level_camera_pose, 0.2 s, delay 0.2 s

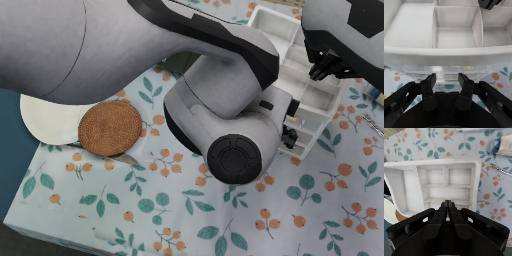R 231 615 415, -19 97 13, 87 23 -44, 1. L 149 728 373, 29 77 57, 89 0 -46, 51. Camera 862, 0 90 44, 100 0 0
R558654354481597513587523456001 L537682343529577557589500454051

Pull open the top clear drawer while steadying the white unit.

R556660351479597510587523456000 L534683337530577557589500454055
